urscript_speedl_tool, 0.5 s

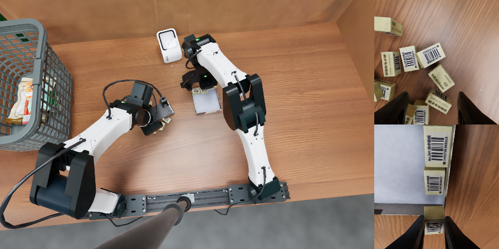R 85 770 432, 27 96 6, -19 -1 98, 19. L -132 763 265, 24 95 20, 51 5 -86, 48. Camera 824, -1 95 32, 100 1 0

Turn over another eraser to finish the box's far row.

speedl(in_tool([0.000, 0.001, 0.000, 0.00, -0.01, 0.01]), a=5) # right
rq_move(224) # right
speedl(in_tool([0.000, 0.000, 0.000, 0.00, 0.00, 0.00]), a=5) # left
rq_move(139) # left
